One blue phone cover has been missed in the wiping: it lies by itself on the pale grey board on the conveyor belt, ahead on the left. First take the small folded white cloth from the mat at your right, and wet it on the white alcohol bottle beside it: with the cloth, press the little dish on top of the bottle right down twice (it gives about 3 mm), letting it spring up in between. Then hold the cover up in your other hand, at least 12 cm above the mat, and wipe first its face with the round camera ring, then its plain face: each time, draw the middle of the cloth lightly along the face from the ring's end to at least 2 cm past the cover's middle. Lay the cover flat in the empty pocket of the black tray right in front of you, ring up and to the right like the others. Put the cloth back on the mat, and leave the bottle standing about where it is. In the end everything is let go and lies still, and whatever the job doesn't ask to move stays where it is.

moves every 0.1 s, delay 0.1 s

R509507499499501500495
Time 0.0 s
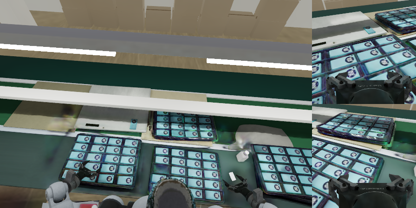C551 R636794328474560576595502531102e603760199 L408793348535559572590500456102e423761216

R518514497499501500495
R530524496497502499482
R537531495495504498484
R541536496493506498466
R541539497491507498474e520495509
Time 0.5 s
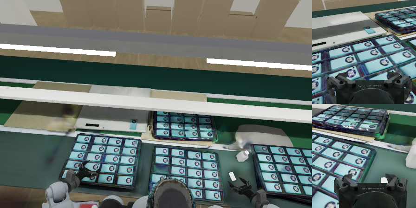C551 R648804326479564574596501527081e607760202 L408793348535559572590500456102e423761216

R534539501490508497471e519497511
R528539504490508497484
R514531508494505498491
R506523509497502499500
R501512505
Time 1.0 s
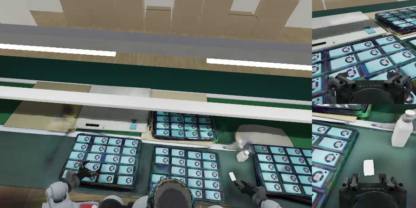C551 R662821327490575566599500515049e613760207 L408793348535559572590500456102e423761216

R501504502
hold
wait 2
R501506505 L505500507
R499512511 L510501514
R497516516 L517501522500499500500
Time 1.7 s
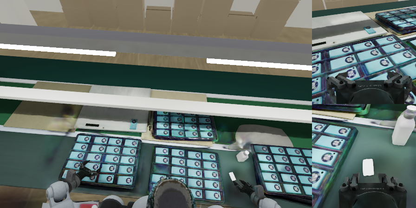C551 R662825330490575565599500515049e614762210 L409793351535559572590500456102e422762218

R497518518 L520501527
R498515515 L526500533499498500500e491507517
R498511511 L528501538499498501500e489508521
R500507505 L532501539499498501494
R500505502 L531502540499497500494
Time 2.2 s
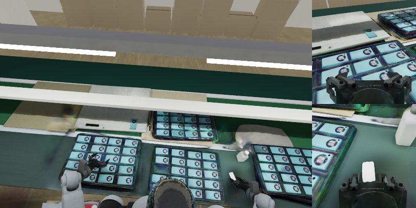C551 R661832336490575565599500515049e615765215 L421793368531560574592500462101e415762227

R501504500500500500480 L532508536497497501491
R500503499500500500480 L531511535496497501495e442460536
R499502497499500500486 L531509535497497501493
R499502497 L529507538498496501495
R501491498 L529508538497494501492e475489559
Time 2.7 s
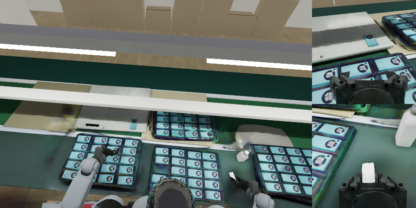C551 R661831337490575566599500515032e617764216 L437796387525563574595499469090e393749246

R503480499e509490495 L527509539497494502494e481492564
R514465507501498500507e521484501 L527509540497494501492
R522458513501497499500 L526511540497493501494
R533456518500496499500 L526511541497493501492e510511562
R537456521500495500500 L525513541496493501495e515511561
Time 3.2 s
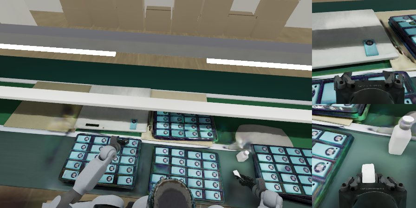C551 R667819339488575565598501518032e624758217 L450800405515567573598500480079e391751272

R543458524501495499500 L520514540497492501500
R544461525501495499500 L518517536497493501500
R540467527500495500500 L513519528497495500500e518507535
R539469528500495500500 L507517525499497500500
R527477524500496500500e526467533 L502515518
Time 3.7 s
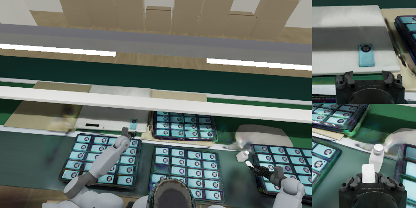C551 R688799352481575563596500529032e644745233 L460808423506570571600500492076e401756296

R518484521500497500500e519472525 L503514511
R507495510 L500507506e496490510
R503498503 L500502503e494489508
L497499501
hold
